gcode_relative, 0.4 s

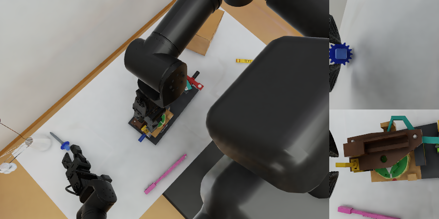R 264 93 269, -2 26 -97, -100 -2 1, 22. L 447 396 40, 78 2 -62, -19 96 -19, 31. Camera 140 119 1049, 14 -14 -98, -70 -71 0

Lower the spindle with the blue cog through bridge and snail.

T1 G91 G1 X0.0 Y0.0 Z0.0 A0.0 B0.0 C0.0 S23.1
T2 G91 G1 X7.8 Y0.7 Z-6.3 A0.0 B0.0 C0.0 S31.4
